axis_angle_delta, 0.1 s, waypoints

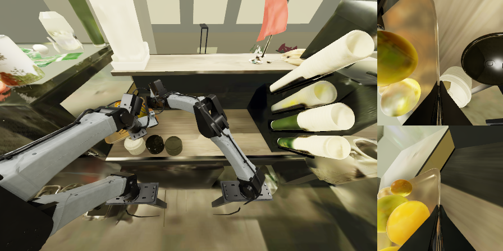R 469 259 119, 44 74 -51, 53 -68 -52, 3. L 260 255 120, 47 21 -86, -71 -49 -51, 3. Camera -82 7 553, 65 -1 -76, -2 -100 0

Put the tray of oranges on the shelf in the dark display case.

right position: 0.0 -0.2 -0.3; rotation: -0.79 0.60 -0.15 0.9; gripper: 0.0
left position: -0.1 -0.2 -0.1; rotation: -0.80 0.60 0.03 1.0; gripper: 0.0
